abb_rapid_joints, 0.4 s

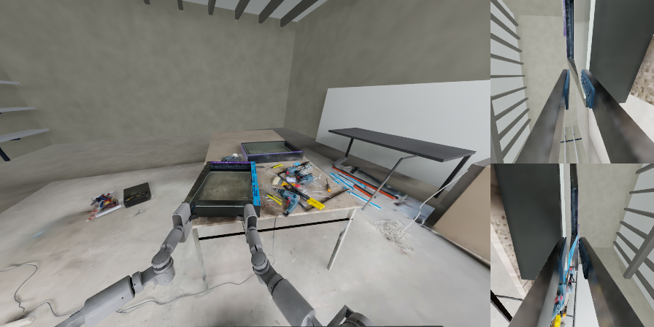R joints -73 115 69 -51 63 -24 -163, 645 -7 125, 98 15 -13, 13 -1 99, 16. L joints -100 -79 140 -88 68 48 2, 651 293 130, 99 -1 -13, -13 1 -99, 16. Torso joints 225. Base. Camera 49 -1 693, 90 0 -44, 0 -100 0
T_ROB_R: MoveAbsJ [-73.4,115.4,68.6,-50.8,62.5,-24.4,-162.8], vmax, fine, tool0;
T_ROB_R: g_MoveTo 16.3;
T_ROB_L: MoveAbsJ [-100.3,-78.7,140.0,-88.1,68.2,47.6,2.3], vmax, fine, tool0;
T_ROB_L: g_MoveTo 15.8;
Set_torso [225.1];
Set_base [0.0,0.0,0.0];

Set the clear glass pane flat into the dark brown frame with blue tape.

T_ROB_R: MoveAbsJ [-70.9,115.0,68.7,-48.0,62.1,-24.7,-160.9], vmax, fine, tool0;
T_ROB_R: g_MoveTo 15.6;
T_ROB_L: MoveAbsJ [-101.6,-79.3,139.5,-85.8,68.4,46.5,1.3], vmax, fine, tool0;
T_ROB_L: g_MoveTo 15.7;
Set_base [-0.1,0.0,0.0];
